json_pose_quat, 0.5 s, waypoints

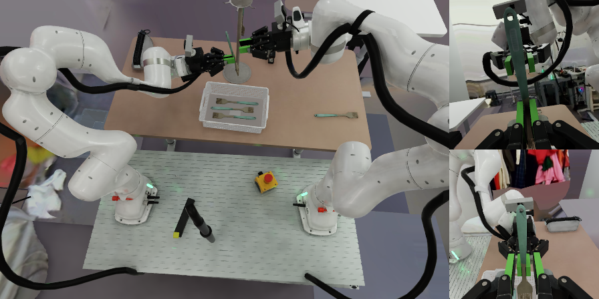R 429 -34 344, 2 97 -26, 100 -2 0, 28. L 428 6 281, -1 -97 26, -100 1 -1, 9. Camera -258 -5 980, 40 2 -91, 6 -100 0
{"right": {"position": [0.429, -0.034, 0.344], "rotation": [0.427, -0.566, -0.556, -0.434], "gripper": 0.028}, "left": {"position": [0.428, 0.006, 0.281], "rotation": [0.562, 0.427, -0.436, 0.559], "gripper": 0.009}}

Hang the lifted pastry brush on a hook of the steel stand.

{"right": {"position": [0.427, 0.004, 0.337], "gripper": 0.027}, "left": {"position": [0.427, 0.007, 0.281], "rotation": [0.564, 0.427, -0.435, 0.558], "gripper": 0.000}}
